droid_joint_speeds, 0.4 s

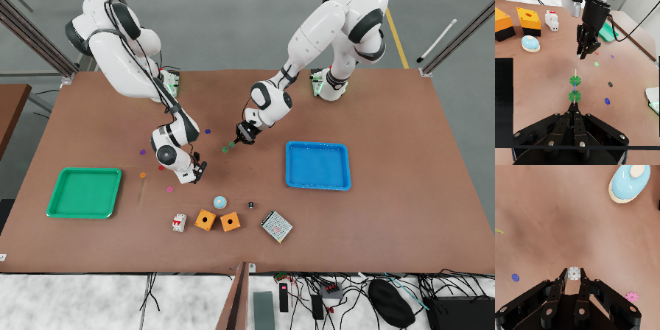R joints 16 29 9 -110 1 131 -41, 510 -253 60, -16 1 -99, 90 -40 -15, 30. L joints -42 28 -19 -115 -100 175 85, 381 -40 110, 15 -65 -75, -70 -60 39, 2. Camera 848 29 1043, -34 -1 -94, 0 100 -1

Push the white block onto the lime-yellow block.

[0.02, 0.14, 0.15, 0.31, -0.13, -0.36, -0.48, 1.00, 0.00, 0.00, 0.00, 0.00, 0.00, 0.00, 0.00, 1.00]
